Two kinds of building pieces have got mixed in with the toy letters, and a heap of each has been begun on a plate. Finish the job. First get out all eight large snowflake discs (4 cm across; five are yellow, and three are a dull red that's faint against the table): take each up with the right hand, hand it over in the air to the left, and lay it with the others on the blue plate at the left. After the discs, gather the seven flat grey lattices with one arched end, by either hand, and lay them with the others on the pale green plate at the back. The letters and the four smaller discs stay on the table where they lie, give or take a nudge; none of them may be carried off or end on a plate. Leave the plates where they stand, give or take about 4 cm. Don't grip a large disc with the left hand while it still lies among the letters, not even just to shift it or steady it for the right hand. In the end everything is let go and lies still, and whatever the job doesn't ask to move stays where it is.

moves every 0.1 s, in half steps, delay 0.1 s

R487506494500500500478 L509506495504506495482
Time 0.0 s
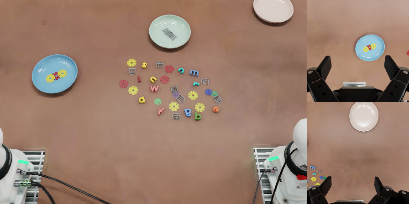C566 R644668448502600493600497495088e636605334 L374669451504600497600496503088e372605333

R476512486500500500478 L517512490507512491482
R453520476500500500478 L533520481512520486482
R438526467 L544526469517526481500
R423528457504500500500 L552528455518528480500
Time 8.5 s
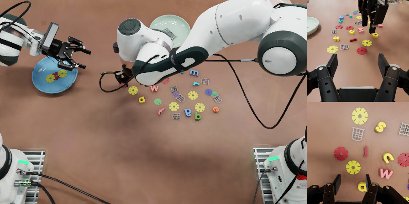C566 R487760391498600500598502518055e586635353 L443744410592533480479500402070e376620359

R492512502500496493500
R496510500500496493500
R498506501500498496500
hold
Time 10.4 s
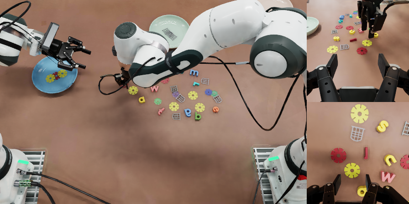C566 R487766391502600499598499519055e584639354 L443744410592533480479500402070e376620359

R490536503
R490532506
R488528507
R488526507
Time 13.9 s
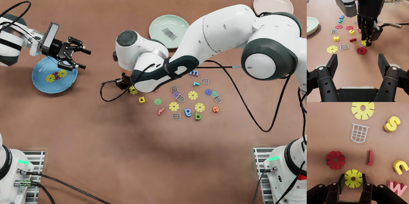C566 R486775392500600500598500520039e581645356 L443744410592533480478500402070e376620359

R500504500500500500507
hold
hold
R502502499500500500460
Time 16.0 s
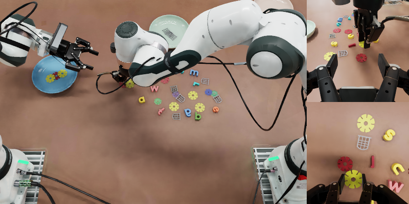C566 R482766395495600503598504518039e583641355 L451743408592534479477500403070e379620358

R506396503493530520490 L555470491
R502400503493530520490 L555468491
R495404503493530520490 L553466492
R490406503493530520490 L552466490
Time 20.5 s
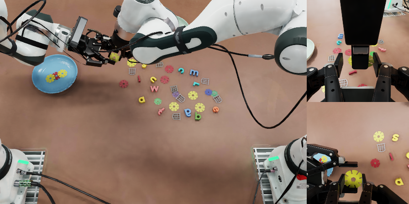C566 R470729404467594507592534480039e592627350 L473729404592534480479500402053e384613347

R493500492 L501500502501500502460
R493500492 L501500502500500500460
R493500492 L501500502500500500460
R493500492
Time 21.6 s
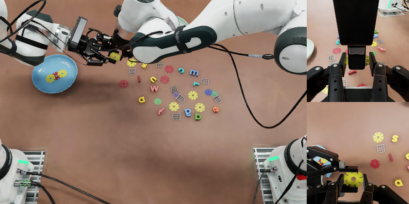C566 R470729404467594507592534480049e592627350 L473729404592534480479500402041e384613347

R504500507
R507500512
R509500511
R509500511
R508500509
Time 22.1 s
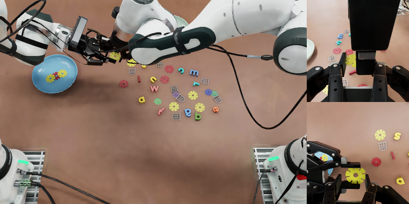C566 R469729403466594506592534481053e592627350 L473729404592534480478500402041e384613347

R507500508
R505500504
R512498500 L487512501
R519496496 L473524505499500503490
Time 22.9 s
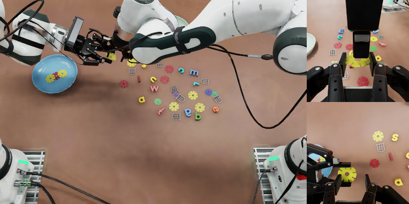C566 R471731404468594506592533480053e592628350 L467733405591537481480499402041e383613348

R539536484500490484500 L403554502503504510490
R531538486501488483500 L404550499505504509490
R522544489502486485500 L405546496506506510490
R511548491502484485500 L405544496506506510490
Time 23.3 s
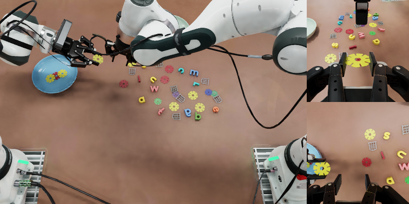C566 R475736401474597504595526480053e592628350 L453740407589542482480499402041e380614350

R504552495502484485500 L404544494504504511490
R500554500502484485500 L402546495504504511490
R495552503502484485500 L404550494504504511490
R493552504504484486500 L403552493504504511490
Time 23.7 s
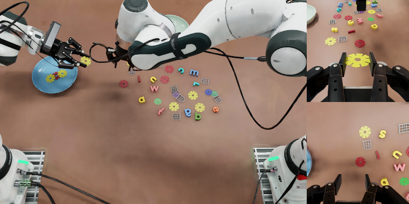C566 R477743399482598502597518484053e589631351 L439744408586548482480499402041e377614351

R491550505502484487500 L405554493504506511490
R494550506501484486500 L405556493504506511490
R494550506501484486500 L407562492504506511490
R493550509502484485500 L413564494504506511490
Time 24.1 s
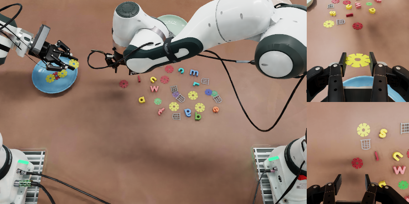C566 R477750399488599500599512489053e585636352 L426750408583553483480499402041e374615352

R493536509503486489500 L438552493504506507490e470522527
R493532509504486491500 L449554496503506505490e472524531
R495528508502486492500 L459552497503506505490
R498526508502488492500 L462552499503506505490
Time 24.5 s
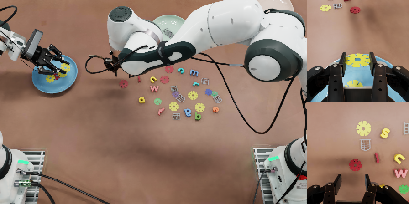C566 R476756398494600499599506492053e581642353 L416757408580557484481499402041e371617355

R498522508503488494500 L469548499503506505490
R496520509503490494500 L478546499502506503490
R498518508503490494500 L483542499502506503490
R498514508503490494500 L486538499501506502490e476524526
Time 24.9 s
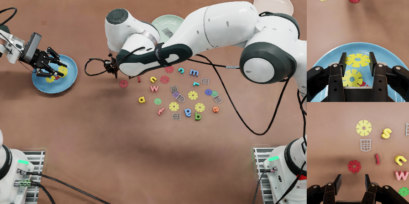C566 R476759399496600499600504494053e579644353 L413761408579560484481499402041e369619357

R498512508504490495500 L487536498503506501490e474522522
R498512508502490496500 L488534500503506501490
R500512507502490496500 L487532498503506501490
R501512506502490496500 L487534498503506501490
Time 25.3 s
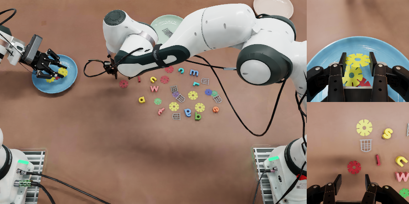C566 R476760399498600498600502494053e578646353 L411765408578561484481499402041e367620359

R500510507502490496500 L492528498503506501490
R500508507503490498500 L494522497502506499490
R500504507503490498500 L496518498502506499490e479514512
R500502507503492498500 L496514498502506499490e479514512
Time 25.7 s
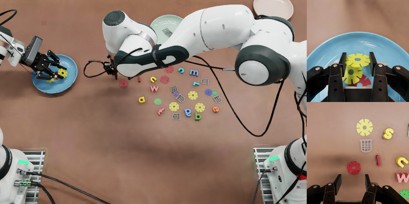C566 R476761399499600498600501495053e578648354 L411767408577562484481499402041e367621360

R501502506503492498500 L495514499502506499490
R500502504503492498500 L494512497
R500504504503494498500 L495512499
L499510498
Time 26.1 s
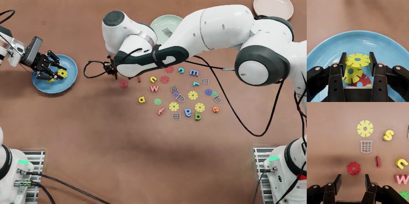C566 R476762399499600499600501498053e577648354 L410768408577562484480499402041e365622361

L502506499
hold
hold
hold
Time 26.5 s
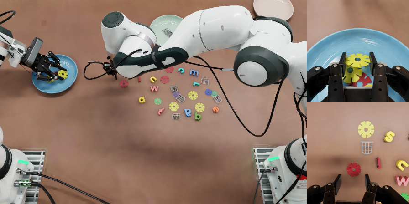C566 R476762399500600500600500499053e577649354 L410770408577561483478500402041e364623362

hold
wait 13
R498520497 L499496498500500500514
R495536496 L499498498500500500512
R492548495 L499498498500500500512
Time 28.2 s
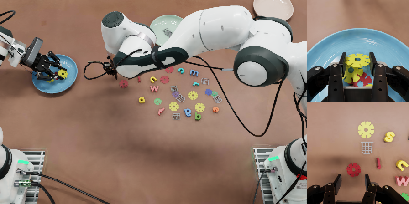C566 R476763399500600500600500499053e577649354 L410770408577562483478500402043e364623362

R492544498 L499498498500500500508
R488540503
R485534506 Le482500497
R483530507 Le477500497
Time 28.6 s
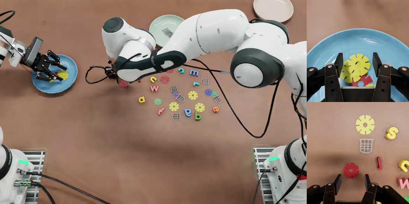C566 R477769398502600498600498499053e576652354 L410769408577562483478500402053e364623362

R483528507
R483526507
R483526507
R485522506 L504502500
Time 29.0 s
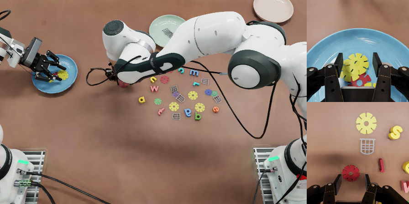C566 R477772398502600498600498499053e575654354 L409769408577561483478501402053e361623361

R486516508 L504502500
R486510508 L504502500e488502500
R486506508 Le487502501
R485504506
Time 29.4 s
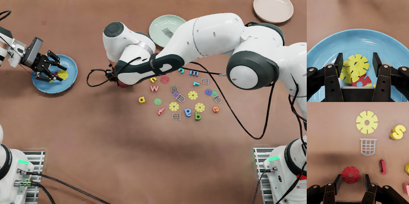C566 R477774398502600498600498499053e574655355 L410769408577562483478500402053e361623361

R485508506
R489510504 L496504500
R493510504 L500504500
R495508503
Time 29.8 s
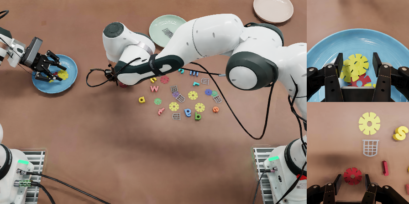C566 R475774399501600499600499500053e574655355 L410769408577562483479500402053e360623361

R495504503 L503502501
R495502503
R497502502
hold
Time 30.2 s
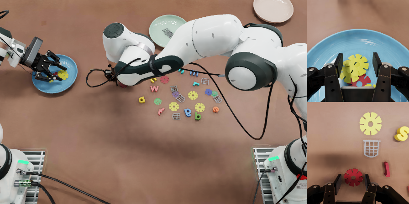C566 R475775399500600499600500499053e574656355 L410769408577562483478500402053e360623361

hold
hold
hold
hold
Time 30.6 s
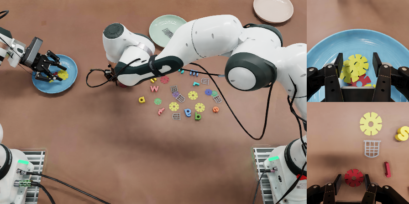C566 R475775399500600500600500499053e574656355 L410769408577562483478500402053e360623361

hold
hold
hold
hold
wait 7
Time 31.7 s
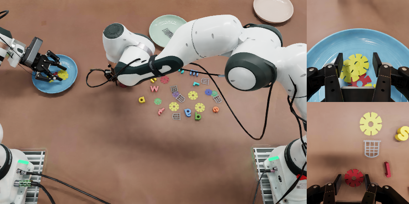C566 R475775399500600500600500499053e574656355 L410769408577562483478500402053e360623361

hold
R500500500500498500460
R500500500500498500460
R500500500500500500460
R502498496500500500462
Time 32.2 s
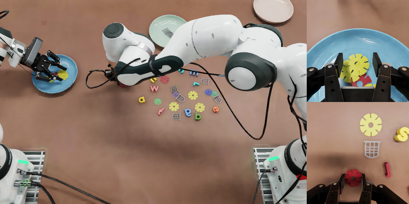C566 R475775399500600500600500499038e574656355 L410769408577562483478500402053e360623361

R504498495500500500462
R504498495500500500462
R504498495
R505498497
R505498497
R505498497
R505488497 L502482499
R505476497 L502466499
R505460497 L513438499
R507442496499502503490 L521414497498500497500
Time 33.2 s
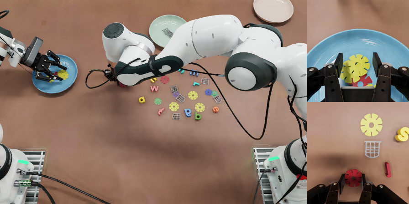C566 R474774399499600500600501499038e574656354 L410769408577561483478500402053e360623360

R510430497499504505490 L541402494499500494517e515446440
R515426494498506508490 L554404489499500494517
R520426491497506511490 L568418481498498492517
R523428488496508514490 L576430476495498491500
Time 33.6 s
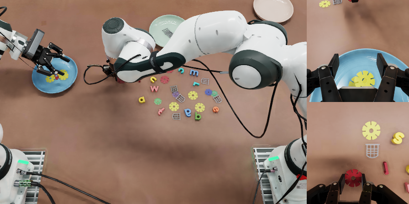C566 R473768401497600502600503498038e575652354 L416759410579558482477501403066e361619357

R526430485495510515490 L583440476497496490500
R526430485495510515490 L589444482496494489500
R525430483492510514490 L590448484497494488500
R523430484492510514490 L593450484497494488500
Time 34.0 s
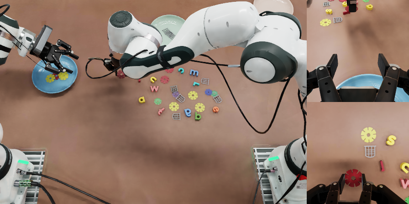C566 R474758402490599505599510494038e580643353 L429751408582553479476500403070e364617354

R520430486493510516490 L593452484496494489500
R518430487493510516490 L594452486497494490500
R514430489493510516490 L594452486497494490500
R512430488493510516490 L593450489498494489500e525486483
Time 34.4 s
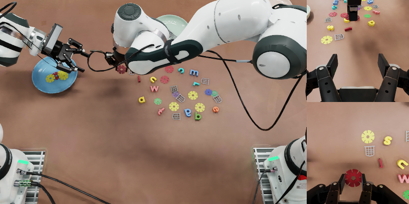C566 R475749403483598506598517490038e585636352 L443746407586547479476500403070e366617354

R504430491494510517490 L594450491498494489500e523486484
R500432493494510517490 L592450494498494489500
R496436493495510515490 L585452498497492490500
R495442491494510513490 L574458500498492492500
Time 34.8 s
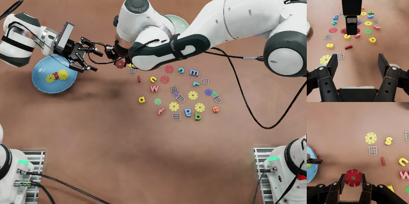C566 R474741404477597507596524487038e589631351 L456741404588542477475500403070e369616354

R495452491494508513490 L561466501497492495500
R492460491493506511490 L552470502497492495500
R495466491494506510490 L545474501498492497500
R496470493493506509490 L540476502498492497500
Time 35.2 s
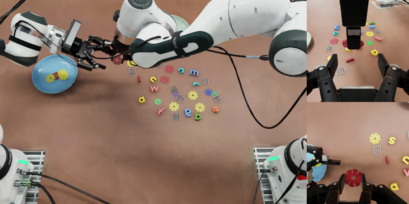C566 R472734404471595509594530484038e590629350 L466735403590537477475500403070e370616354

R498472492493506509490 L536478502499494498500
R499474491494504506490 L530480503499494498500
R499476491494504506490 L527480503499494498500
R499476491493504504490 L524480502499494498500
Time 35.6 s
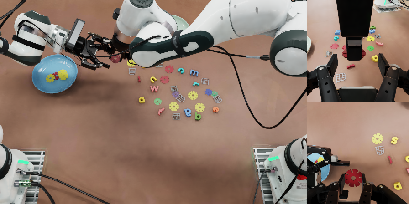C566 R470732405469595509593532482038e591628349 L469733403591535477475501403070e371616354

R499476491494504506490 L526480501497494499500
R498476492494502506490 L525480499497494499500
R499478491493502504490 L522482501498492501500
R501482490493502504490 L517484501498492501500
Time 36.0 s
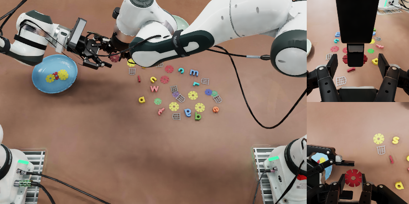C566 R470731405468594510592533481038e591628349 L472731403591534477475500403070e372616354

R502482492493502504490 L511488503498494501500
R502484492493502504490 L508490502499494503500
R502484492492502502490 L508490502501494502500
R504484491492502502490 L508490502501494502500
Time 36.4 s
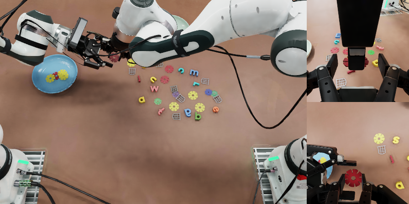C566 R469731405468594510592534481038e591628349 L473731403592533477476500403070e372616353

R505486492 L505492501
R506490494 L502494499
R509496495 L496498498
R509502495 L492502495
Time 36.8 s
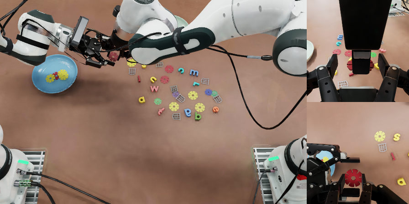C566 R469729404466594508591535478038e592627349 L474729404592533479478500403070e373615352

R505504497 L491504493
R503504498 L494506494
L498504497
hold
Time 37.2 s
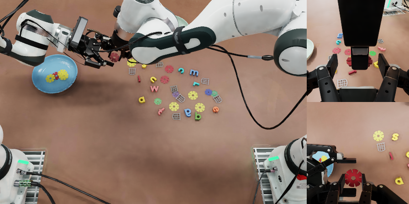C566 R470729404467594507592534479038e592627349 L473730403592535480478500402070e374614351

hold
hold
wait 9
L502500503499500498460
L502500503499500498460
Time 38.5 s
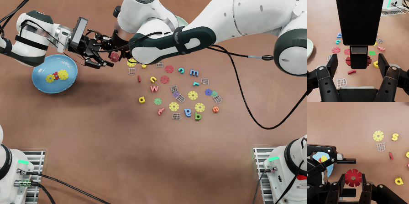C566 R470729404467594507592534479038e592627349 L473730403592535480478500402070e374614351

L502500503499500498460
L502500503499500498460
L502500503500500500461
L502500503500500500461
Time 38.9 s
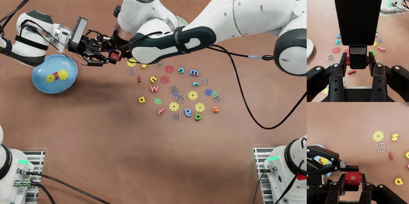C566 R470729404467594507592534479038e592627349 L473730403592534480478500402039e374614351

L502500503500500500461
hold
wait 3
R497500499500500500517
R497500499500500500517
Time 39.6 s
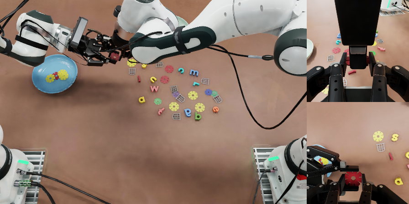C566 R470729404467594507592534479038e592627349 L473730403592534480478500402039e374614351

R497500499501500502517
R497500499501500502512
L496504498
L494504494
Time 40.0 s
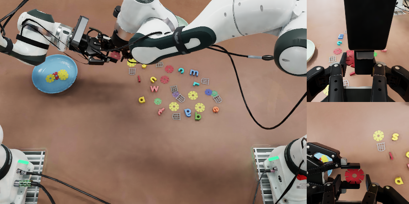C566 R470729404467594507592534480055e592627349 L474729404592534480478501402039e374614351

L493504492
L494502494
L494502494
L494502494
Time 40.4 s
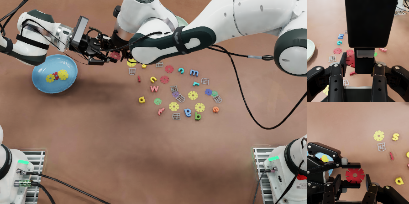C566 R470729404466594507592534480055e592627349 L474730404592534480479500402039e374614352

L495502491
R519502496 L485510495
R534500491501500497500 L476518498
R560502480500498496500 L457526502
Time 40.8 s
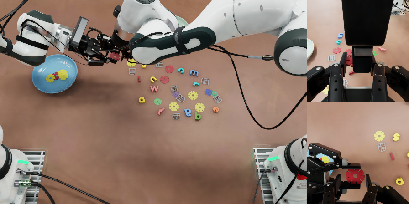C566 R470729404466594507592535480055e593626349 L473730404592534480479500402039e373615352

R584500473499496494500 L444534503502502503490
R598500465499494491500 L434538502503504505490
R604500459499494491500 L430536500506504506490
R604502455499492491500 L429532498506504506490
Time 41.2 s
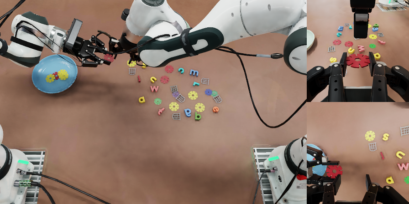C566 R479731401469595506593532480055e596622346 L466735405591537481480498402039e371615353

R601504454499492491500 L430530495506506506490
R601508454499490491500 L429528493506506506490
R599510455499490491500 L429524493508506505490
R597510456499490491500 L428522492508506505490
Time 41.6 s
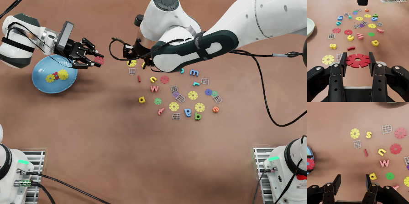C566 R493733396474596505595527482055e603616342 L455740406589541481481497402039e369615353

R596510457501492490500 L427520490508506505490
R594510458501492490500 L426518488506506506490
R592510459501492490500 L426518488506506506490
R592512459499490491500 L425516487506506506490
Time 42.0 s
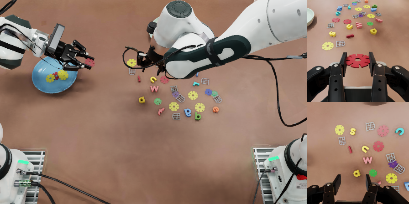C566 R506737390479598503596521485055e608611337 L445744406587545482481497402039e366615353

R590512460500490493500 L426516486509506507490
R590512463500490493500 L426516486509508507490
R590514463502492492500 L425516484507508508490e476494486
R589514461502492492500 L426516486507506508490e476494486
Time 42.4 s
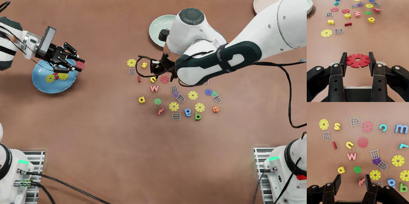C566 R518740386483599502598517487055e611608332 L435748405586548482481498402039e364616353

R586514461502490492500 L425516487507506508490
R584516462502490492500 L427522487507506508490
R585516463502490492500 L429526486508506509490
R584518464502490492500 L430532488508506509490
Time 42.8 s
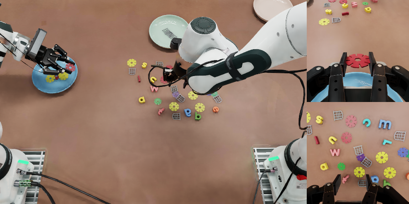C566 R532746380489599501599511491055e614606327 L423751404584552482481497402039e359616352

R582520465502490492500 L430538488508506509490
R581522468502490492500 L433544489508506509490
R578524470502492492500 L437548491507506508490
R555514479501492495500 L455538492506506506490e469516511
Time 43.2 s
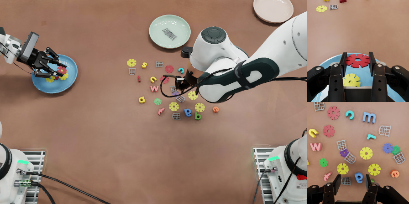C566 R544751374494600499600506494055e617604324 L413756404581556483481498402039e357616352

R546514484502492496500 L465540493505506504490e466520513
R538512489502492496500 L472538496506506503490
R537514492502492496500 L475536496506506503490
R532512495504492495500 L480532498506506503490
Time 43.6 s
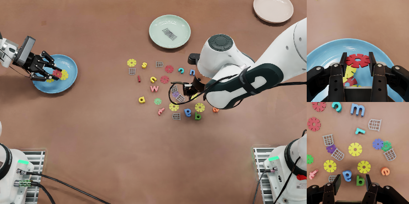C566 R552755370496600498600504495055e617604323 L408761402579559483481498402039e353618353

R523512500505492497500 L487528501506506503490
R518510503505492497500 L489526502505506501490e474518511
R513510506505492497500 L492524502505506501490e471520510
R511512507502494496500 L493524504505506501490
